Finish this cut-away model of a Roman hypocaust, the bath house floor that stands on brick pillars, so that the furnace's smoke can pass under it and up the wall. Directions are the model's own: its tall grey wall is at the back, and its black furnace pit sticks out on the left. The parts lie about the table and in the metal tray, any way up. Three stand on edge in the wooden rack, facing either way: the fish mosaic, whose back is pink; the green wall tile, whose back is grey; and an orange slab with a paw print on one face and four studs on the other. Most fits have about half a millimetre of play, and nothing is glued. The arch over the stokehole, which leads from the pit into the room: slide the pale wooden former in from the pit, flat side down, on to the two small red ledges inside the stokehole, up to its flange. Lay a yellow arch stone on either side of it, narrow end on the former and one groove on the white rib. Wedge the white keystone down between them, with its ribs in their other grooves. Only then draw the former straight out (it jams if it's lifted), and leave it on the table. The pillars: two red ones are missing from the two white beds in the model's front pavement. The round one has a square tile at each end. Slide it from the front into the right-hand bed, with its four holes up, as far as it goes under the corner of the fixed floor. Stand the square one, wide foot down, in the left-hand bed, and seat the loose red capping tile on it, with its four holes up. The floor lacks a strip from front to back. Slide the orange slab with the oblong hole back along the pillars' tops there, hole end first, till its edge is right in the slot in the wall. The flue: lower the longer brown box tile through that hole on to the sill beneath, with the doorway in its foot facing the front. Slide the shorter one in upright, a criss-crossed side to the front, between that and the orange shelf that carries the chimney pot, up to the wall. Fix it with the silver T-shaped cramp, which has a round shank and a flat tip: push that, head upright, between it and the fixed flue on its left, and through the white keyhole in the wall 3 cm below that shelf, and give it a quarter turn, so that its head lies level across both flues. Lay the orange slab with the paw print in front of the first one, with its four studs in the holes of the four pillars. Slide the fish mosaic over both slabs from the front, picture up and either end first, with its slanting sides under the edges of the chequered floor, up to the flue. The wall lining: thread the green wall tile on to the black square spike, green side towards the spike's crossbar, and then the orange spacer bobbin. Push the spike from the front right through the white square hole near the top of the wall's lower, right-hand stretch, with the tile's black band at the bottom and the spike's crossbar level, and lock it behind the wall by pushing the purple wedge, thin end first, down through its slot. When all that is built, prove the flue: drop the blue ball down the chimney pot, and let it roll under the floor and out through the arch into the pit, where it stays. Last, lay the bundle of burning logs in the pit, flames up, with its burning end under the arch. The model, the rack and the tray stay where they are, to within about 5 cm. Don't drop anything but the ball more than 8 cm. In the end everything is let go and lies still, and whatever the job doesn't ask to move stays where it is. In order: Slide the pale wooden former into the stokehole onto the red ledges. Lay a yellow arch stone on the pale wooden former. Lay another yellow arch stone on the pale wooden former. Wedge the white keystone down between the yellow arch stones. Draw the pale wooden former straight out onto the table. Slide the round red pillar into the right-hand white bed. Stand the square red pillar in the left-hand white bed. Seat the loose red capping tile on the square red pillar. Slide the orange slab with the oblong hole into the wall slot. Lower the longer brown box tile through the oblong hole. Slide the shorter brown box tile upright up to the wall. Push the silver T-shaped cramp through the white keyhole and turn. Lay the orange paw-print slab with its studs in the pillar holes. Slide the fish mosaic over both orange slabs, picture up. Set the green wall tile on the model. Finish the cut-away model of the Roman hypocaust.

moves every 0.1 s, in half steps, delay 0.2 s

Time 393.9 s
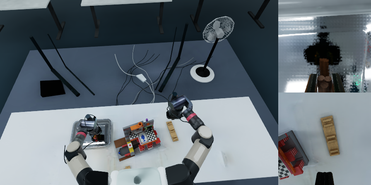C555 R564795396500600499600500499000e590731337 L399843388500599513600500502021e401754321

hold
hold
hold
hold
hold
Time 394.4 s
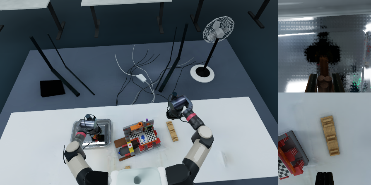C555 R564795396500600499600500499000e590731337 L399843388500599513600500502021e401754321

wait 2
L502500500e498500498
L506500498500496500490e498500498
L512500497500492498490e496500498
L515500493498490498490e496502496
L517500489496486498490e498502498
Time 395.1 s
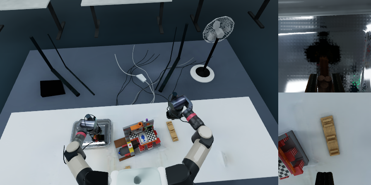C555 R564795396500600499600500499000e590731337 L400843388500599513600499505021e401754320

L525500490496482496490e498502498
L527500488494480496490e498504498
L527498484494478496490e498504496
L535498484494476496490e496504494
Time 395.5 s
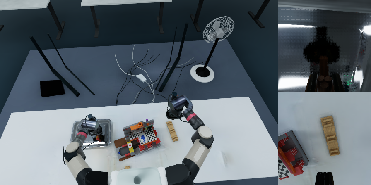C555 R564795396500600499600500499000e590731337 L404843385500600510598498518021e400755320

L533496482494474496490e498504496
L535494482494472498490e498506494
L535494482494470498490e498506494
L537492483496470498490e498504494
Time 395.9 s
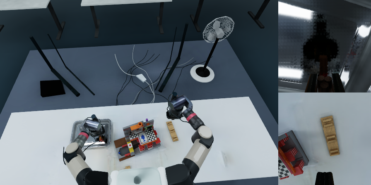C555 R564795396500600499600500499000e590731337 L411842382501600505593497537021e400755319

L535492480496468498490e496504494
L531490480496466500490e496504494
L529488480496466502490e498506494
L531486480496466502490e498506494
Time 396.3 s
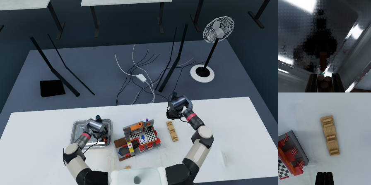C555 R564795396500600499600500499000e590731337 L418841378501600502580498559021e399756318

L531486480498464502490e498506494
L529484482498464502490e496504494
L527484482500466502490e496504494
L525484484502466502490e496504494
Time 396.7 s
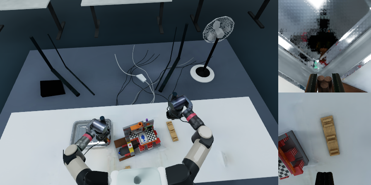C555 R564795396500600499600500499000e590731337 L424838373499600500562501579021e399757317

L523484484500468502490e496506494
L519482485502468504490e498504494
L519482487504468502490e498504494
L517484487504470502490e496504494
